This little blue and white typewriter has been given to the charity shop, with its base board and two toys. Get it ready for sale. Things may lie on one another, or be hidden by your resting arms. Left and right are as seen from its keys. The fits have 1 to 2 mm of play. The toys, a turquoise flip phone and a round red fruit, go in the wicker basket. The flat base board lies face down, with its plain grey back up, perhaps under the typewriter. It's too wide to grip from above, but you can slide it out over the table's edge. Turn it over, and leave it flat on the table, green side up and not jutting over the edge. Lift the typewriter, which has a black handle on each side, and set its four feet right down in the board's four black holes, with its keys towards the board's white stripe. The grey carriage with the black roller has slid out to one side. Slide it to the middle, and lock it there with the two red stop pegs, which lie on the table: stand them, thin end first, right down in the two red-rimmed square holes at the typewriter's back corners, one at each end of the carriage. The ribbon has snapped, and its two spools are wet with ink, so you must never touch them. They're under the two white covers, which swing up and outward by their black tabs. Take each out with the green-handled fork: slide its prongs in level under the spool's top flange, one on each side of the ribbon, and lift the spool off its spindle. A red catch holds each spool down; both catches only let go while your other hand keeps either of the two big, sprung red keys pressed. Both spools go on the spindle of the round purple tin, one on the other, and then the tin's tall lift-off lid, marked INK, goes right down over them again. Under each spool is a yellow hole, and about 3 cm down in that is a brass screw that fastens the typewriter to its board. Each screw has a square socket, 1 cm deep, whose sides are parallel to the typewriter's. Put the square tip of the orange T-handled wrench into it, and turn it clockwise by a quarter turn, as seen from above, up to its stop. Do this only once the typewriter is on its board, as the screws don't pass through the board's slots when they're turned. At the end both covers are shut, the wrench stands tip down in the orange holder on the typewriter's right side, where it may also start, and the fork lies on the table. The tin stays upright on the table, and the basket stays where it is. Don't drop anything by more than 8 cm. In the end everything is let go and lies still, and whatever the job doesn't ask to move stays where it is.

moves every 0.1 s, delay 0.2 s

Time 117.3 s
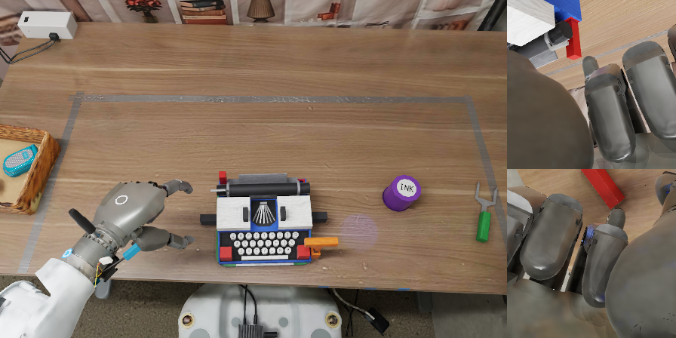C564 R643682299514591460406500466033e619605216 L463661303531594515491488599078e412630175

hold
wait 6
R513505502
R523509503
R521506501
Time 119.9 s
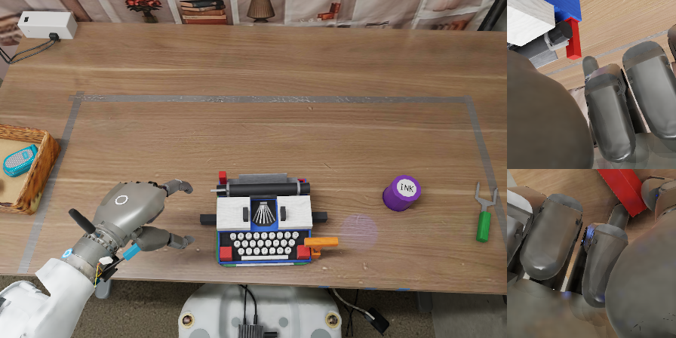C564 R655693301515591460406501467010e615613216 L463661303531594515491488599078e412630175

R500500500500500500493
R500500500500500500493
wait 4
R498482501501499501493
R497465501501499502493
R494452504504496504493
R489450505507494507493
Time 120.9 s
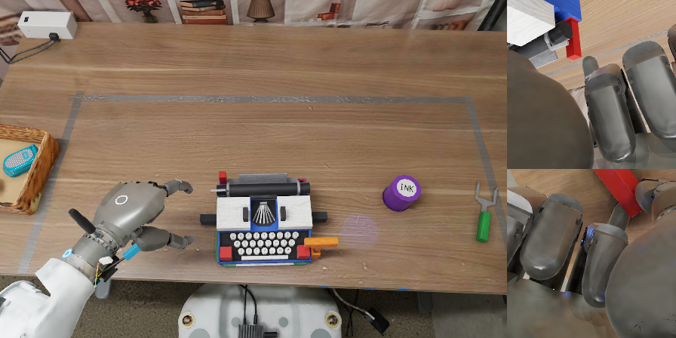C564 R654687300513591460406499466010e617610213 L463661303531594515491488599078e412630175

R484448504509492510493
R483446505510491511493
R479450506511491512493
R474456506511492513493
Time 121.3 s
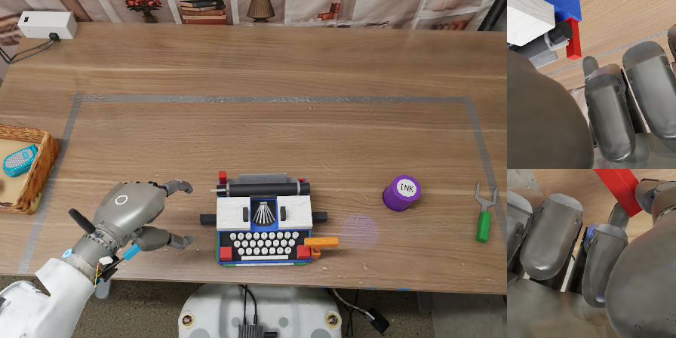C564 R646668303503596471411489456010e621603204 L463661303531594515491488599078e412630175

R471471506509493512493e498503479
R470482508509493510493e497504485
R472490506507494508493
R470495505506495508493
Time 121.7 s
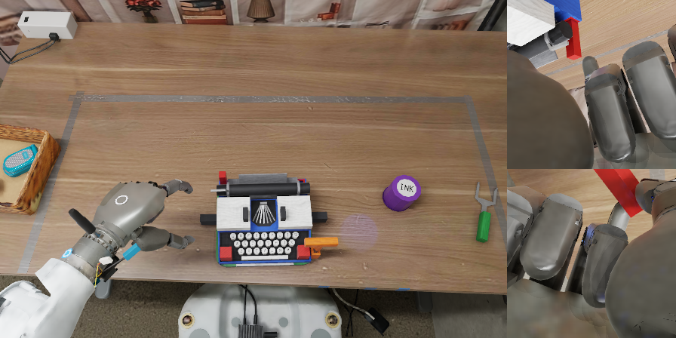C564 R634656306488598483419481444010e621604195 L463661303531594515491488599078e412630175

R467497508507494508493
R464498509507493509493
R478497506505496506493
R479497506505497505493
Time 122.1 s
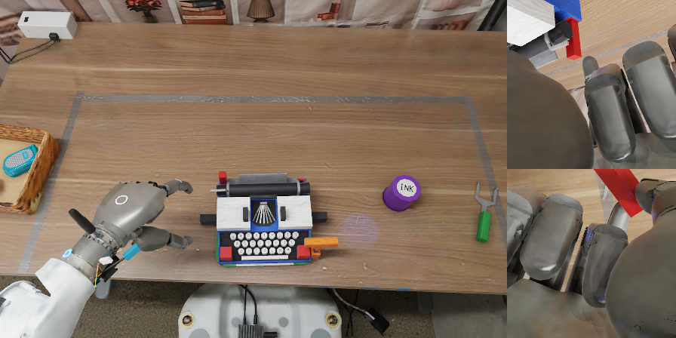C564 R621656308477597490427476436010e618608191 L463661303531594515491488599078e412630175

R471497508506495507493
R463498509507493509493
R477499506504496506493
R477500505504496506493
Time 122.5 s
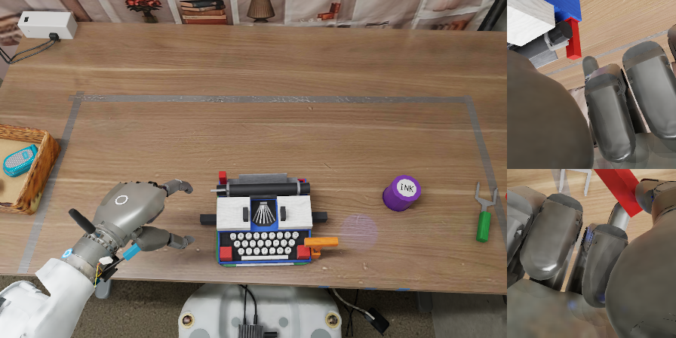C564 R610655311468595496434475429010e614613189 L463661303531594515491488599078e412630175

R470499507506495508493
R463500508507494509493e491510496
R477500505504496505493e496504498
R478501504503496505493
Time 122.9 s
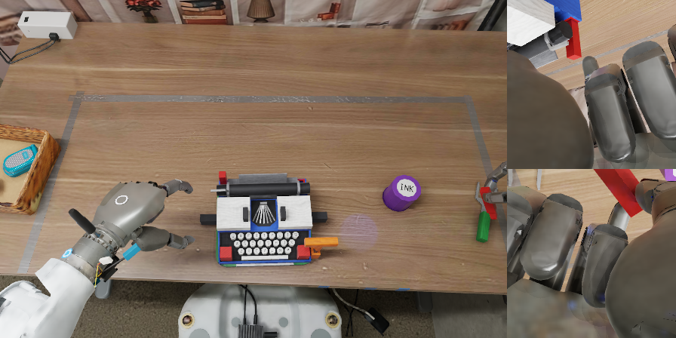C564 R599655313458591501442474423010e611618188 L463661303531594515491488599078e412630175

R470501506505495508493
R463501508506494509493
R477501505504496506493
R477501505504496506493
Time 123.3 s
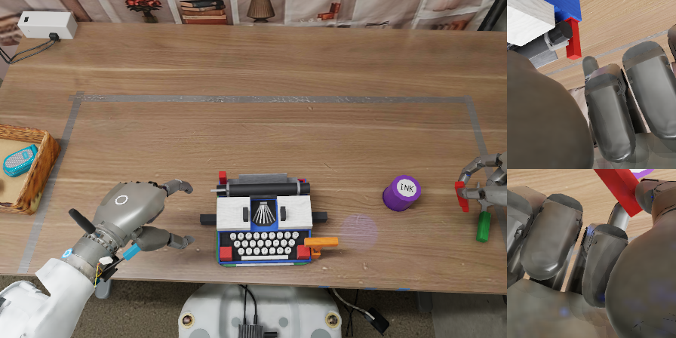C564 R588655316450587504449474418010e608621187 L463661303531594515491488599078e412630175

R471500507506495508493
R463501507506494509493
R477502505503496506493
R477501505504496506493
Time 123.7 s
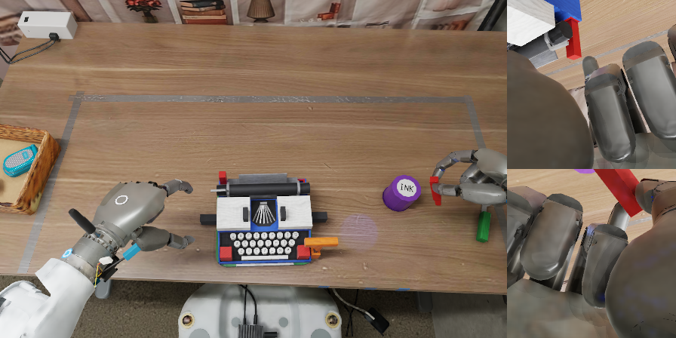C564 R577655318441581506458476413010e604625188 L463661303531594515491488599078e412630175

R471500508506495508493
R462501507506494509493
R477501505503496506493
R476501505503496506493
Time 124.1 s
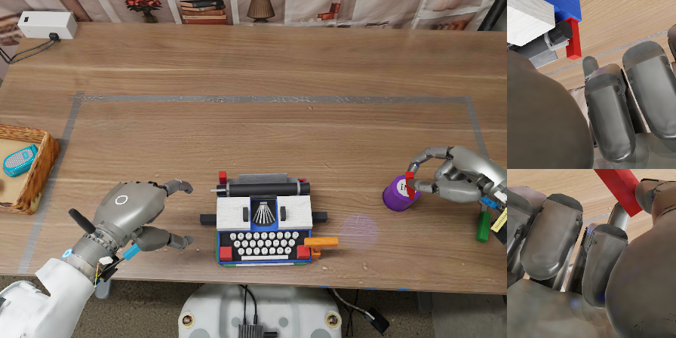C564 R566655320433574508466479408010e600628189 L463661303531594515491488599078e412630175

R470501508506495508493
R462501508506493510493
R477502505503496506493e497503507
R477501506504496505493e497503508
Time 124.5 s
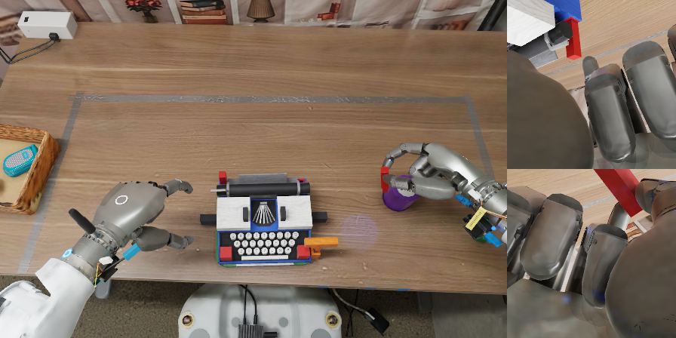C564 R555655323425566507475482405010e596632192 L463661303531594515491488599078e412630175

R470501507506495507493
R462502507506494510493
R476501505503496506493
R476501505503496506493
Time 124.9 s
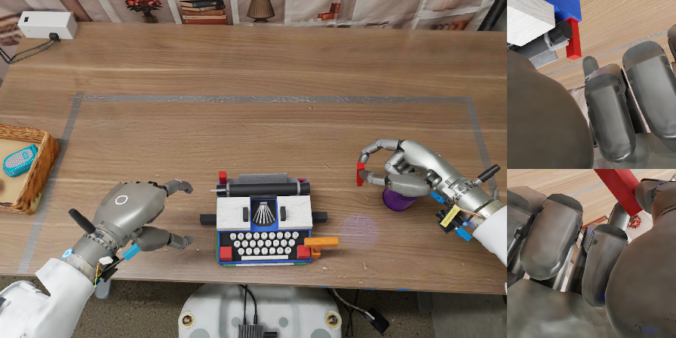C564 R544655325419558507483488402010e593634196 L463661303531594515491488599078e412630175

R470500508506495508493
R464502507506494509493
R478502505503496505493
R482504504502497504493
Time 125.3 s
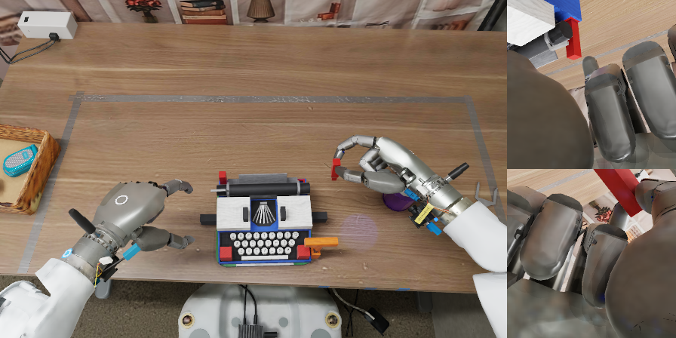C564 R533656327413549505490493401010e588637201 L463661303531594515491488599078e412630175

R482505504503497504493
R481506503502497505493
R486505503502498504493
R491506502
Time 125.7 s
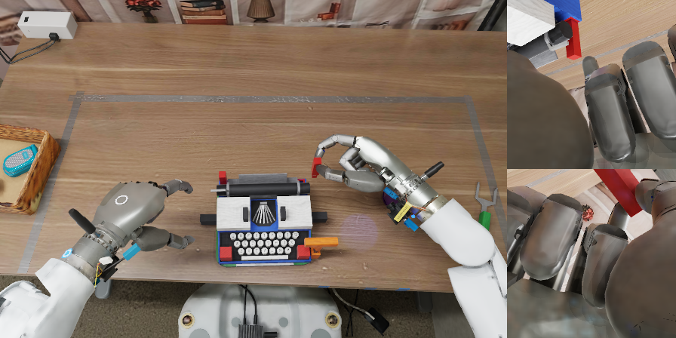C564 R526657329410544503495496400010e584639206 L463661303531594515491488599078e412630175

R494508500
R496508499500499500493
R496507499
R496507500500499501493
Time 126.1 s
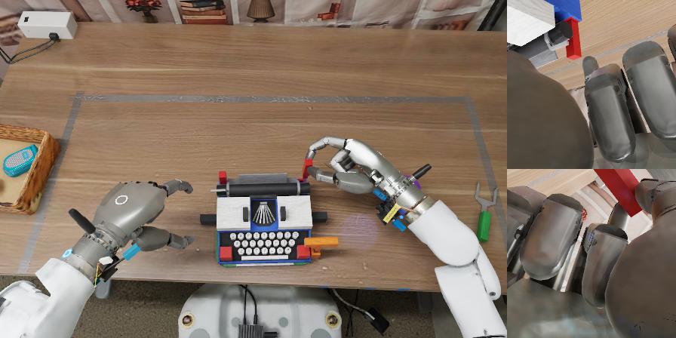C564 R523660329409542503496497400010e582640208 L463661303531594515491488599078e412630175

R496506500
R497505500
R499502500
hold
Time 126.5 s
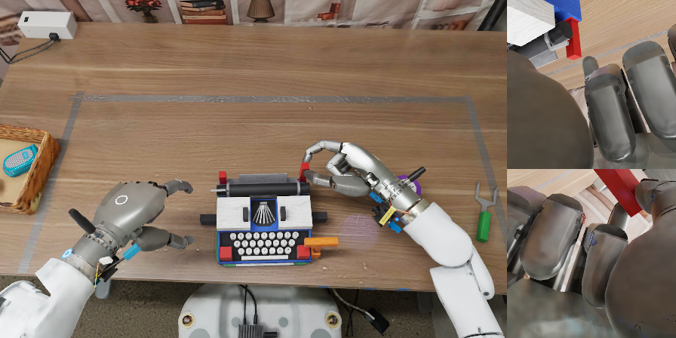C564 R522662328409541502497497400010e582640209 L463661303531594515491488599078e412630175

hold
hold
R500503500501501499493
R500507500
R500507499
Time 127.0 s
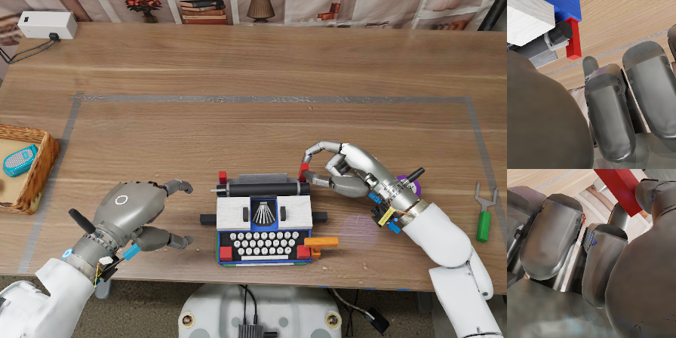C564 R522663329409542503496498400010e581640209 L463661303531594515491488599078e412630175

R500504499
hold
R500502500
R500505500
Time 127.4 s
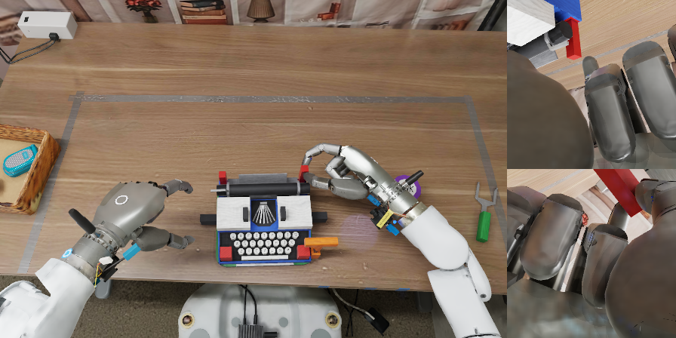C564 R522665328409542503496498400010e581640209 L463661303531594515491488599078e412630175

R499505500
R499506500
R499506500
R500505500
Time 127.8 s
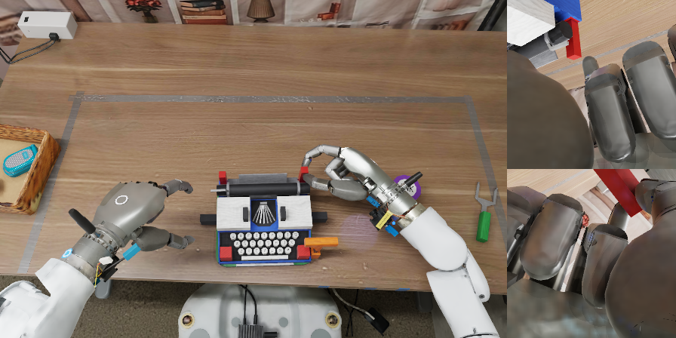C564 R522666328409542503496498400010e581640210 L463661303531594515491488599078e412630175

R500503500
hold
hold
hold
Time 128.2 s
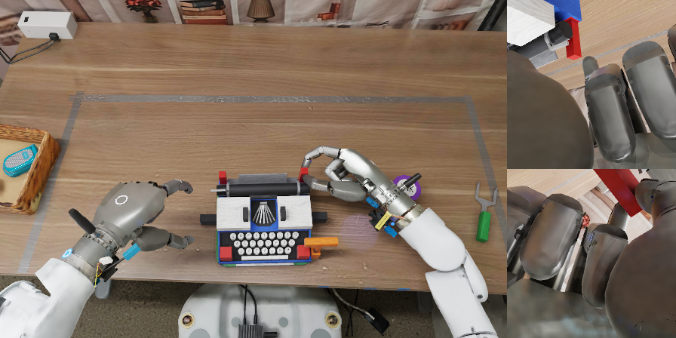C564 R522668328409542503496498400010e581640211 L463661303531594515491488599078e412630175

hold
R499503500
R499506500
R500507500
R500504500499501500514
R500502500499501500513
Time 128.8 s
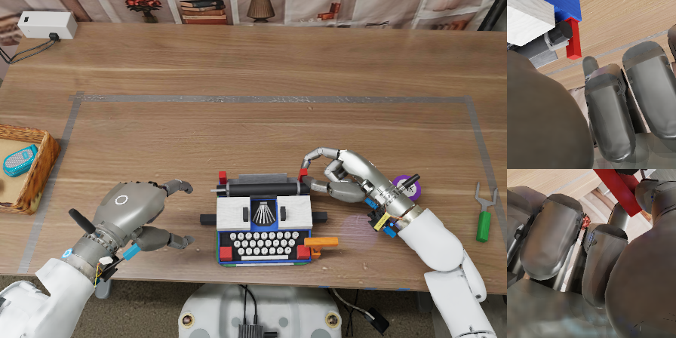C564 R522669328409542503496498400010e580640211 L463661303531594515491488599078e412630175

R500500499500500500507
hold
hold
hold
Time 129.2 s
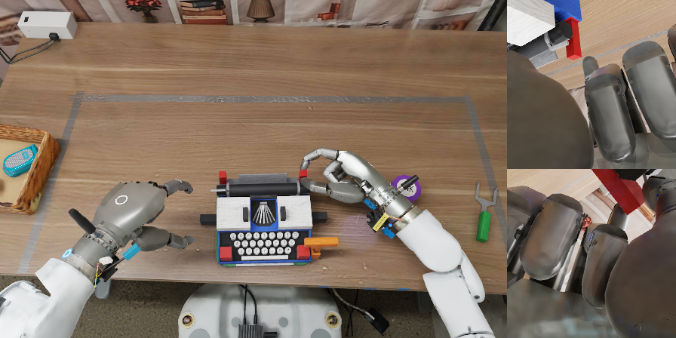C564 R522669328409542503495498400017e580640211 L463661303531594515491488599078e412630175

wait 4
R499489499500500498500 L507501501499500501462
R499477497500500496500 L513501503498501502462
R497476493501499491524 L519499504498502502488
R495484490501499487524 L519499504499501502500
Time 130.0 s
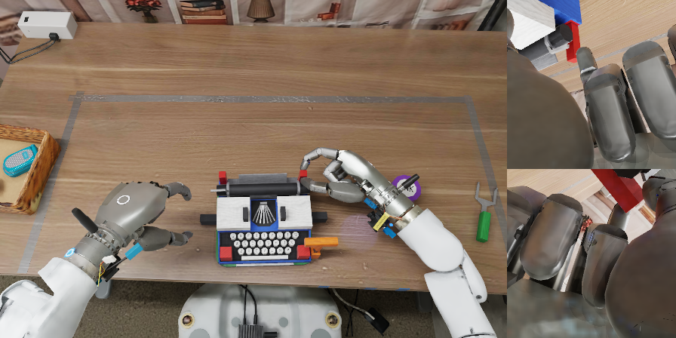C564 R522666328411545503495497400017e582640208 L465662303529595513491490599040e413631176

R493492486501499484511 L520499503499501502500
R492495484501498483500 L521500503498502502500
R492497484501498482500 L520499504498502502500
R491497485501498482500 L520499504498502502500
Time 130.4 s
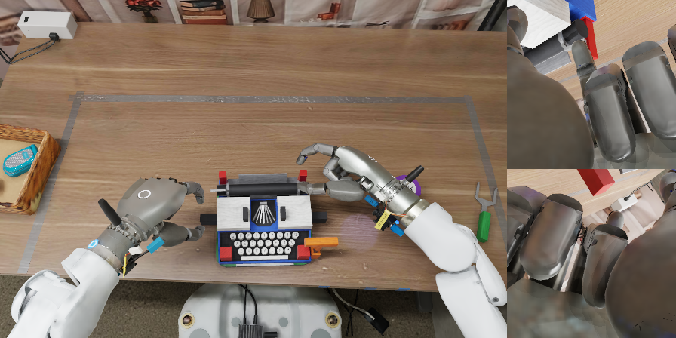C564 R520663323423564502496498400039e586638202 L472663304525596510493492599040e415634181

R489497483501498482500 L520499504
R488498483501498482500 L520499504499501501500
R487498483500498483500 L519501503498502502500
R487497483500498483500 L520500503498502502500
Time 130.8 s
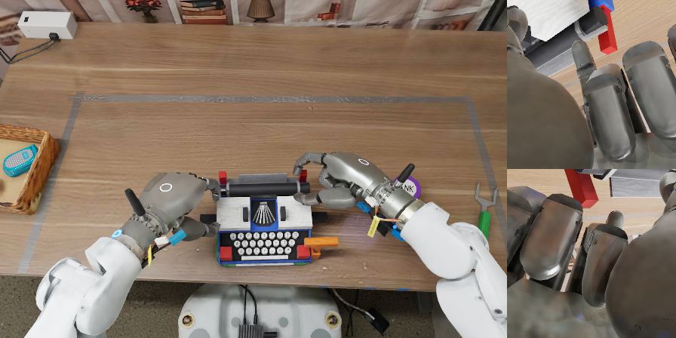C564 R518664318444583502497500400039e589637199 L479663306523597507495494600040e418637187

R487496484501497484500e508496507 L518500504498501502500
R487495487501497487500e507497510 L516500503498501501500
R489497490500498490500 L513499502499501501500
R491497494500499495500 L507499502
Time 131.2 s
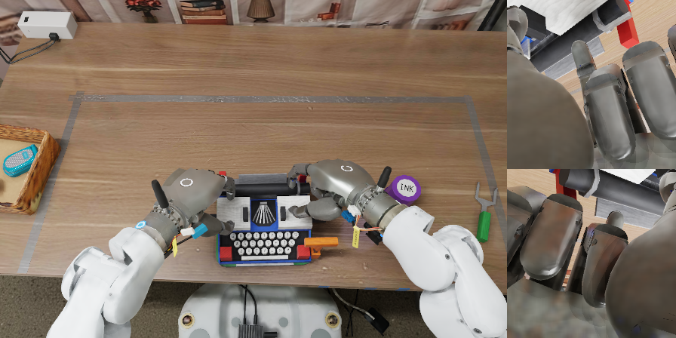C564 R516665313466594500499500400039e591635200 L486664307520598503497497600040e421639192

R493497495501499496500 L507500501
R495499494501499494500 L507501501499501501500
R493498493500498493500 L509501501
R492498493500498492500 L508500503499500501500
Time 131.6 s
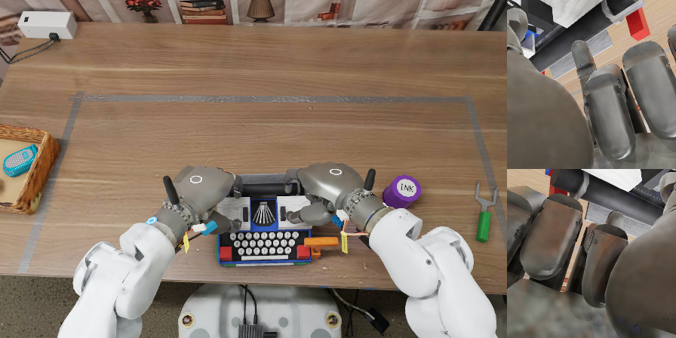C564 R514665310475597500500500400039e592635202 L488664307518598502498498600040e423640195

R493497495501499493500 L507500502
R493497496 L505499501
R495498498 L502500500
R499498500
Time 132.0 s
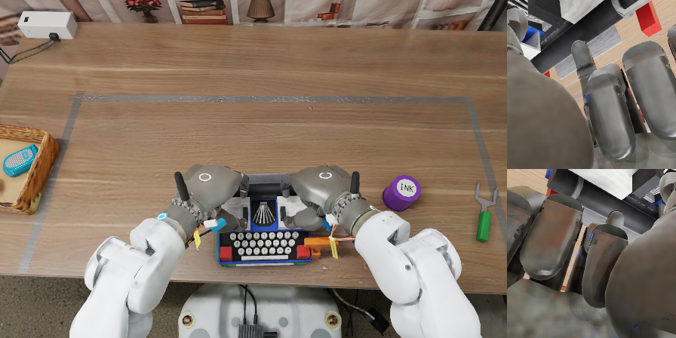C564 R513664308484599500501500400039e591636205 L491664308517598502498499600040e424641197

hold
hold
hold
hold
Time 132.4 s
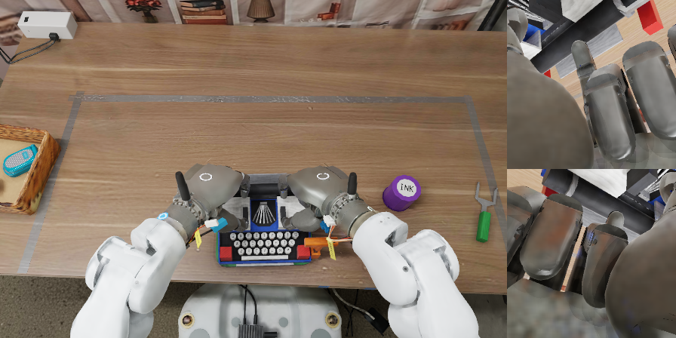C564 R512664308483599500501500400039e591636205 L491664308517598502498499600040e424641197

hold
R498507500 L502507500
R497513500 L503514500499501500500
R496518498499499501500 L503518499
R496519498 L503518500
R499513498499500500489 L502512499500501500489
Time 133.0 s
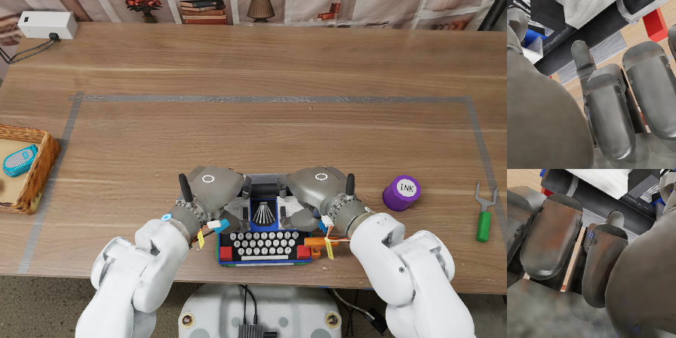C564 R511667309483598501502501400039e591636205 L492668308518598501498499600040e424641197

R499507498499500500489 L501505498500501501489
R499503498
R499502499
R499502499
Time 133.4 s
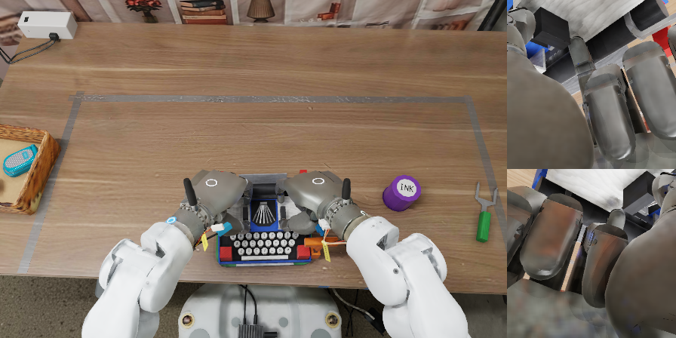C564 R511670308483598500502500400031e591636204 L492671308517599501499499600031e424641196

hold
R499501499500500500486 L500500500500500500486
R500501499500500500486 L500500500500500500486
hold
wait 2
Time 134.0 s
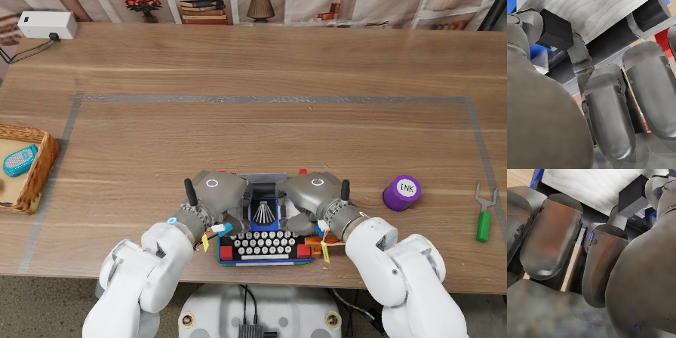C564 R511670308482598500502500400022e591636203 L492671308517599501499499600021e424641196

hold
R505494500500500504500 L495494500500500495500
R510488500500500509500 L490488500500500491500
R515486501500500510500 L485487501501499491500
R518486503501501509500 L482487502501499491500
R521489504501501509500 L479489503501499491500
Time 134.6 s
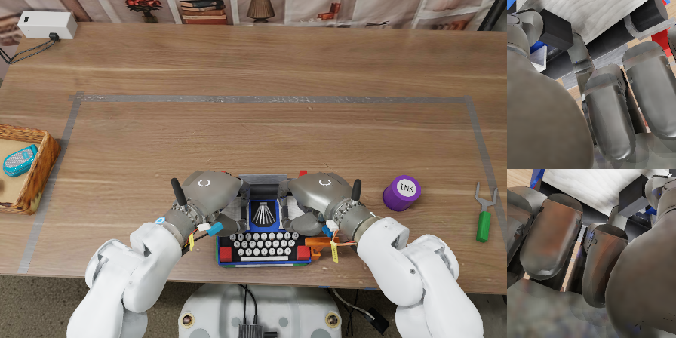C564 R513667307472596498503499400022e593634200 L491668307527596500500500600021e422640194

R523492505501502509500 L476491503501498491500
R526495505501502508500 L475495503501498491500
R527496505500502508500 L474497503501498491500
R527499505500502508500 L473500504500498491500
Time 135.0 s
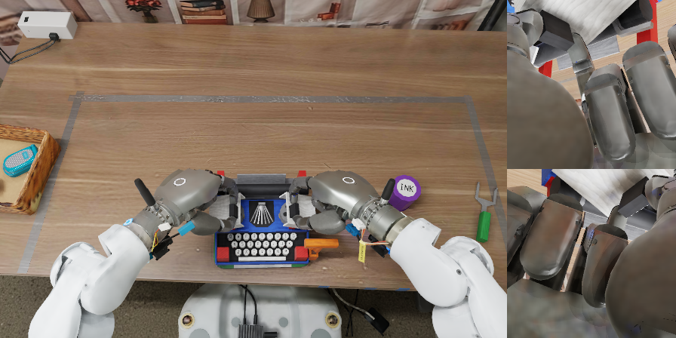C564 R518663307458591499503500400022e596632194 L485663307542591500500500600021e418638190

R527500505500502509500 L474501504500498491500
R527503505500502509500 L474504503500498492500
R526505505500502509500 L474505503501498491500
R525507505500502509500 L474508503500498491500
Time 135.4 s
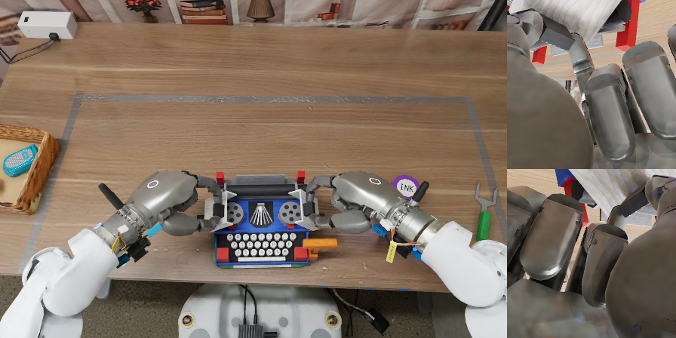C564 R526663307445583498503500400022e598630190 L477663307555584500500500600021e415636187

R525509505500502509500 L474510503500498491500
R524510505500502509500 L476511503500498491500
R523512505500502509500 L477514503500498491500
R521513505500502509500 L478517503499498491500
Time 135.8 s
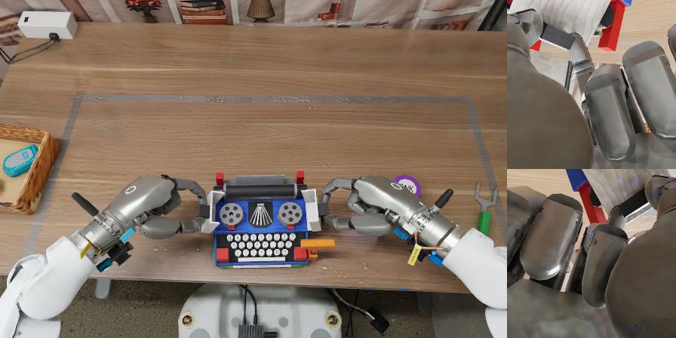C564 R533666307433575498503500400022e598630190 L470665306567575501500499600021e413635187

R519515506499502509500 L479520503499499491500e493499511
R516516505499501510500 L481522502499499491500
R514518505500501510500 L484524502498499491500
R510513505500502505500 L490517501498499495500
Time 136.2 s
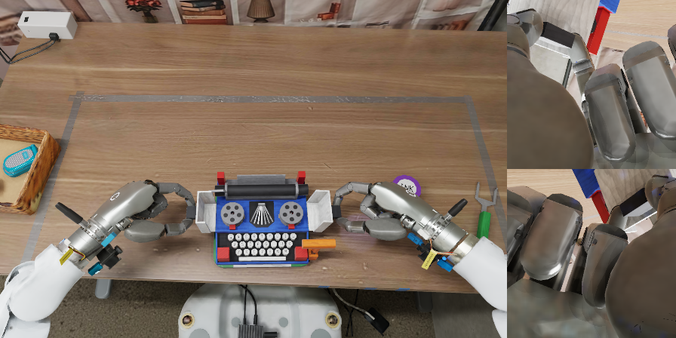C564 R539670307423564498503500400022e597631192 L464669307577564502500497600021e411635190

R505507504 L495511501
R502502503 L498506500
R502502502499500500518 L498505500499499501518
R502502502499500500518 L498505499499499501518
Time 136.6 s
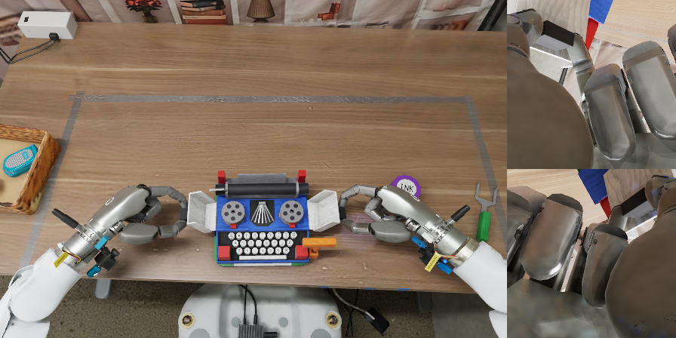C564 R541673308420560499502501400022e596632195 L462672307580560502499498600021e411636193

R500501502500500500508 L499503499499500500508
hold
hold
hold
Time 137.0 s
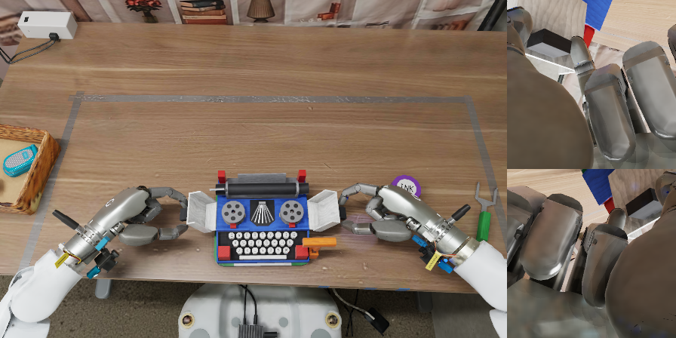C564 R542674309420561499502500400033e597632196 L461674307579561501499499600033e411635193

hold
R509488500500500500507 L491488499500500500507
R519477500500500500507 L482477499500500500507
R517483501 L484483501
R507496500 L493496500
R501501499 L499502499
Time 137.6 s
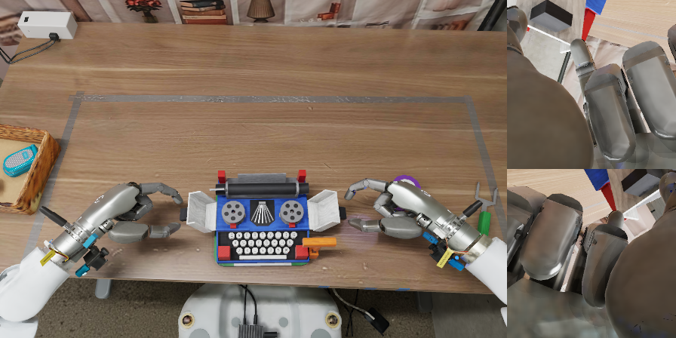C564 R546667309420560499502501400039e598631195 L457668307580561502499499600039e409634192

hold
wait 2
R511496500500501496500
R522492501500501491500
R530494503500501486540
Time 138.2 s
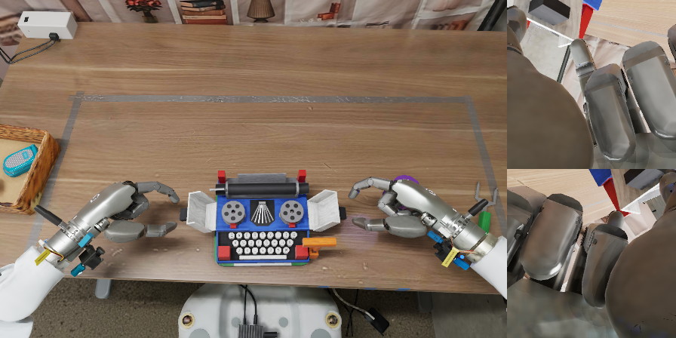C564 R547668309421562499502500400039e600629194 L457668307579561501499499600039e408634192

R531500503500501483540
R531505503500501482521
R531506503500501482505
R531506504500501481500
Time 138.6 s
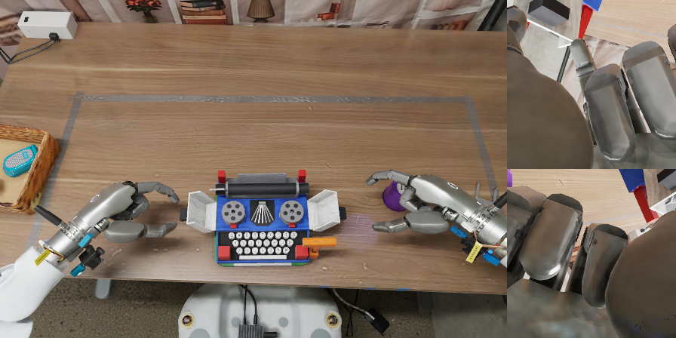C564 R560668310437578499500499400079e606624192 L457668307579561501499499600039e408634192

R531506504501501481500
R528505503501501483500
R523504502500501486500
R518503502500501489500
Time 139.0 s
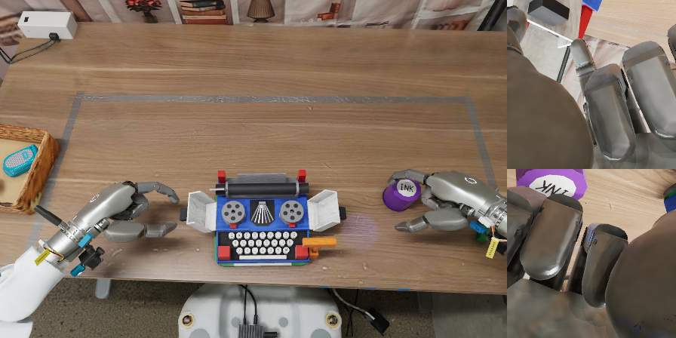C564 R572671311460592500498500400080e610619191 L457668307579561501499499600039e408634192

R510501502500500494500
R508501501500500495500e505493500
R509502501500500494500
R509503501500500494500
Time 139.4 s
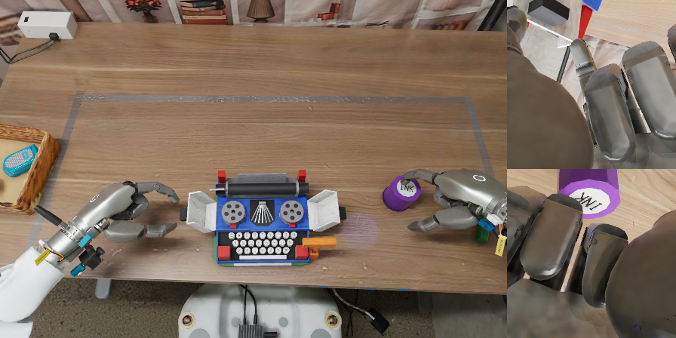C564 R578672312471596500498500400080e612616191 L457668307579561501499499600039e408634192

R508502501500500495500
R507501501500500496500
R507501501500501496500
R507502501500501495500
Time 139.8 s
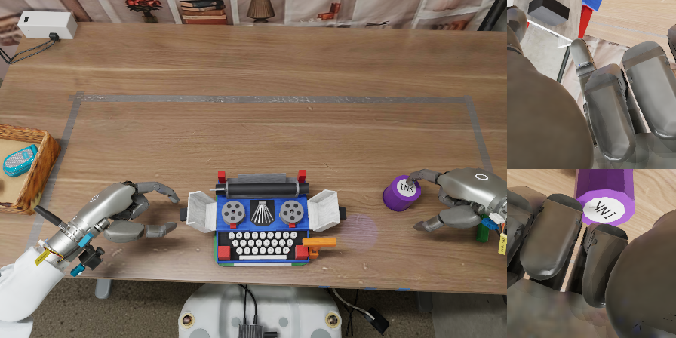C564 R581673312478598500498500400080e614614191 L457668307579561501499499600039e408634192

R505501500500500496500
R502500500
hold
hold
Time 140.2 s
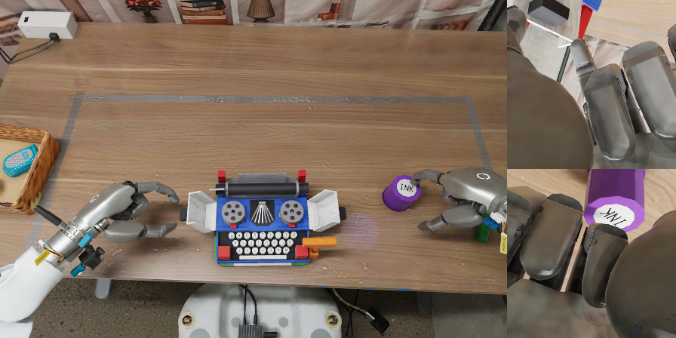C564 R583674312483599500497500400080e614614192 L457668307579561501499499600039e408634192

hold
R498502514
R495504527
R495502522
R495505518
R496508518501499501500
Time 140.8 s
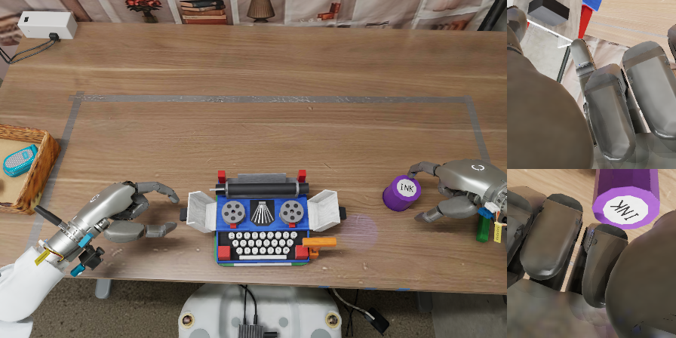C564 R582675319483599500497500400080e614615197 L457668307579561501499499600039e408634192

R497506514
R498508507
R498511503
R498513501
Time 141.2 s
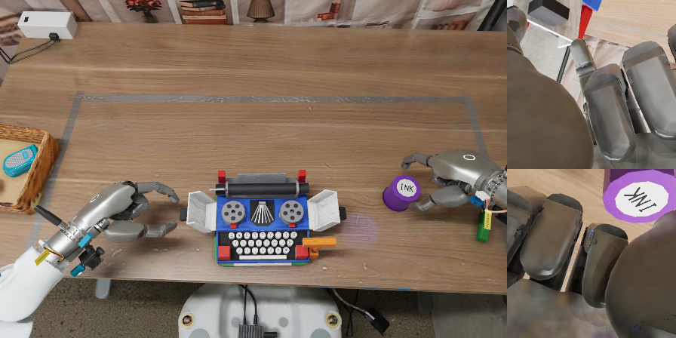C564 R581677324483599501498501400080e614616202 L457668307579561501499499600039e408634192

R499508501
R499506501
R499506501
R498508500
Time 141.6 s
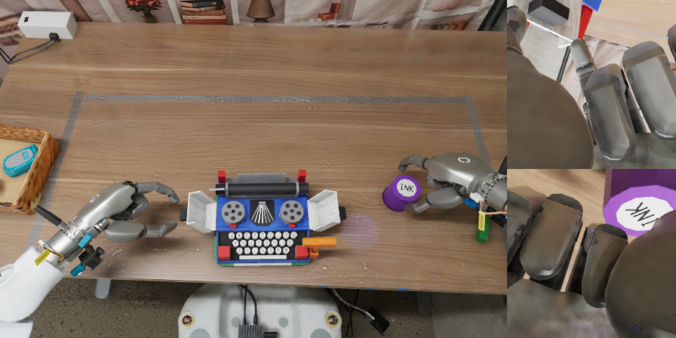C564 R581681324483599501498501400080e613617203 L457668307579561501499499600039e408634192

R499508500
R499507500
R499505500
R498502500500500500480
